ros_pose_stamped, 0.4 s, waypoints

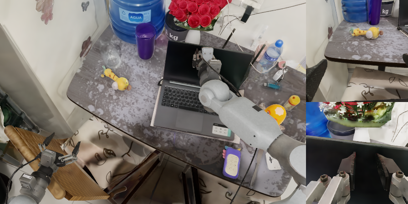R 807 -167 221, 90 4 -44, 5 -100 0, 31. L 423 332 157, 93 -25 -27, -26 -97 -1, 100. Camera 78 7 1177, 45 1 -89, 6 -100 2
right_pose: {position: {x: 0.8069, y: -0.1668, z: 0.2211}, orientation: {x: -0.848, y: -0.020, z: -0.529, w: 0.012}}
right_gripper: {position: 0.0309}
left_pose: {position: {x: 0.4226, y: 0.3321, z: 0.1566}, orientation: {x: 0.791, y: -0.108, z: 0.598, w: 0.077}}
left_gripper: {position: 0.1004}

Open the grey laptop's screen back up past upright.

right_pose: {position: {x: 0.8083, y: -0.1687, z: 0.2222}, orientation: {x: -0.848, y: -0.019, z: -0.529, w: 0.011}}
right_gripper: {position: 0.0709}
left_pose: {position: {x: 0.4226, y: 0.3319, z: 0.1567}, orientation: {x: 0.791, y: -0.107, z: 0.598, w: 0.076}}
